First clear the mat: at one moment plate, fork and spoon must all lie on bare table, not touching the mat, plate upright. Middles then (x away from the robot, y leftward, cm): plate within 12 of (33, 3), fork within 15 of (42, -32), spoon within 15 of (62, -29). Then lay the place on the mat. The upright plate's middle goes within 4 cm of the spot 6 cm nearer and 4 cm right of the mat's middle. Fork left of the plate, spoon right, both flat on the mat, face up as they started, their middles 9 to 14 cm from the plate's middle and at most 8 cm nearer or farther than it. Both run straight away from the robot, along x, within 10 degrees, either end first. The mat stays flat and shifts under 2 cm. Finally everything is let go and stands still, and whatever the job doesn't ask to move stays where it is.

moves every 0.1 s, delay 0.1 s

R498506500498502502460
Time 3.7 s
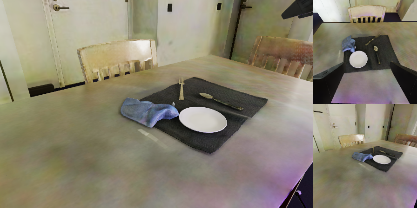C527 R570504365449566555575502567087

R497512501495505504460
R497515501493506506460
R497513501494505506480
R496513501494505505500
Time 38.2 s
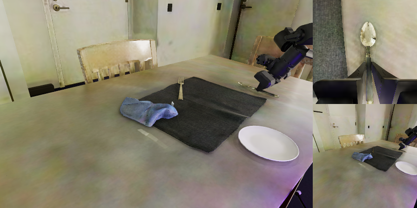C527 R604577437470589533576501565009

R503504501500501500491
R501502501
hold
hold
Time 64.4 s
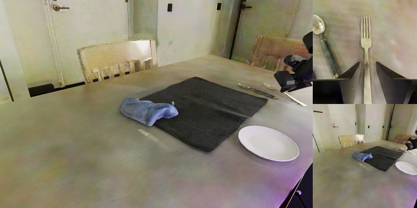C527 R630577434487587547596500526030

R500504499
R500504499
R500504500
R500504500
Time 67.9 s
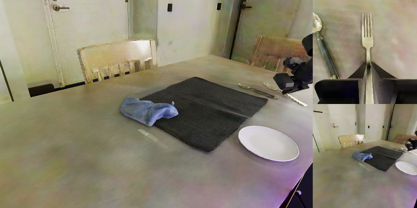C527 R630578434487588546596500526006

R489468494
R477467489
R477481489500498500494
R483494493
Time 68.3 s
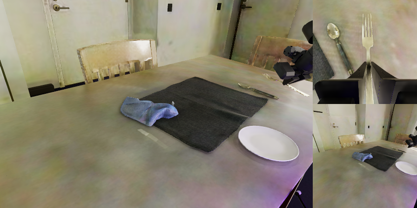C527 R623566431487587547596500527006

R487501494500498500494
R488501493
R485498494500498500494
R486498494
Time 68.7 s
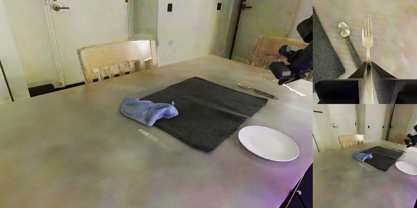C527 R619566429486588546596500529006

R487500494500499500494
R491500496
R491499496500498500494
R488499495
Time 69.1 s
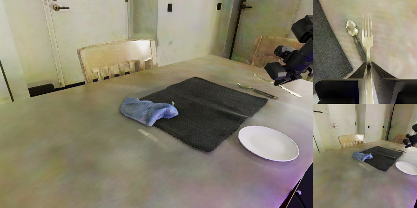C527 R614566427485588546595500531006

R486499494500498501494
R486500493
R487499494500498500494
R486499494
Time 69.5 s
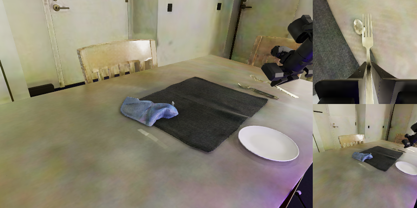C527 R609566424484588545594501533006

R485499494501498500494
R491499496
R492500496500499500494
R489499495
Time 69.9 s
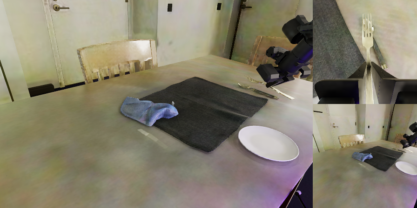C527 R604566422483588545594500535006

R486499494500498500494
R486500494
R487500493500497500494
R487499494
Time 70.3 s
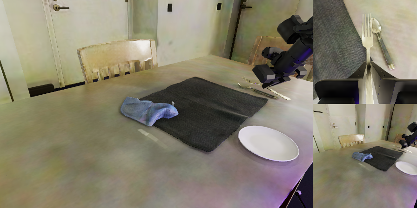C527 R599566419482588544593500538006

R486500494500498500494
R490499496
R491499496500499500494
R488499495501498500494
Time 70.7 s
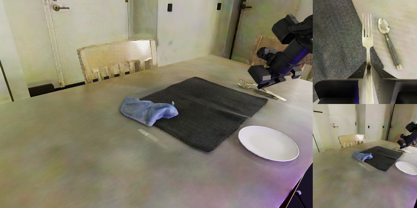C527 R595566418481588543592500540006

R486500494
R487500494500498500494
R487499494
R487499494500498500494
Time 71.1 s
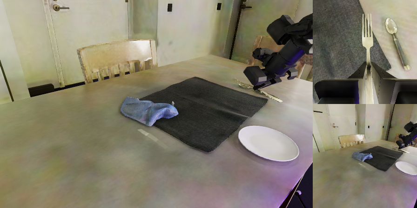C527 R590566415480588543591500542006

R486499494
R490500495500498500494
R491499496
R489499495500498500494
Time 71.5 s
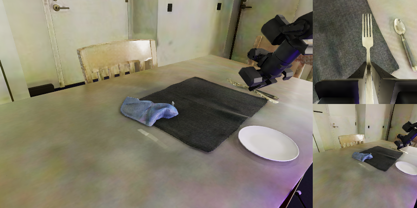C527 R585566413479588543590500544006

R486500494500498500494
R486499493500497500494
R487499494
R486499494501498500494
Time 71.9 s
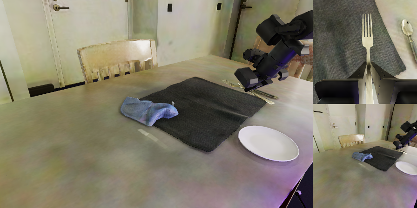C527 R579566410478588542588500547006

R486499494501498500494
R490499496
R490499496500499500494
R489499496500498500494
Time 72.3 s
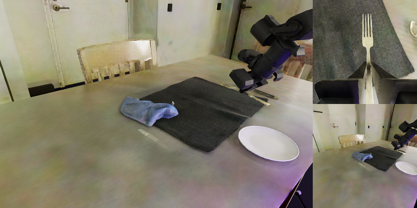C527 R575566408477588542587500549006

R487499495
R486499494500498500494
R487501494
R487499495500498501494
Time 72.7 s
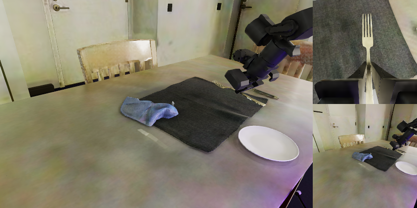C527 R570566406476588541586500551006

R486499494
R490499496500498500494
R490499496
R488500495501498500494
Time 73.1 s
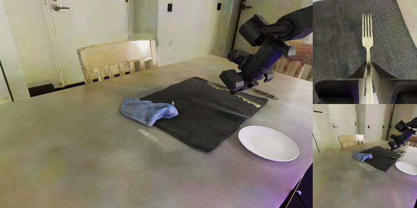C527 R565566404475588540585500553006

R487500495
R486500494500498500494
R486499494500498500494
R487499494500498500494
